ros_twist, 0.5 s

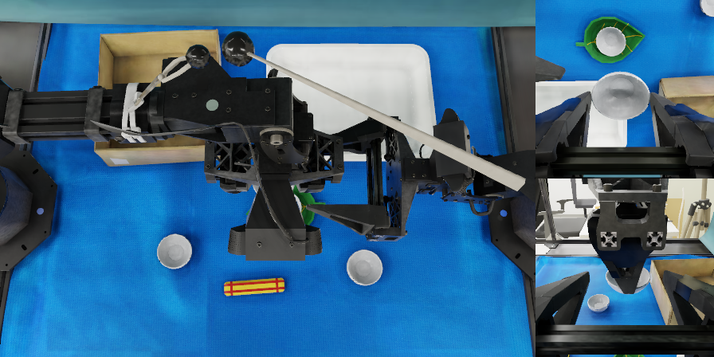R 0 -56 238, 1 100 1, 100 -1 0, 70. L 3 -1 220, 0 0 -100, -1 100 0, 55. Camera -167 5 798, 28 0 -96, 2 -100 0

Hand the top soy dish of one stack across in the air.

right_twist: {linear: {x: -0.002, y: 0.064, z: -0.036}, angular: {x: 0.00, y: 0.00, z: 0.00}}
right_gripper: {position: 0.070}
left_twist: {linear: {x: 0.000, y: 0.000, z: 0.000}, angular: {x: 0.00, y: 0.00, z: 0.00}}
left_gripper: {position: 0.015}
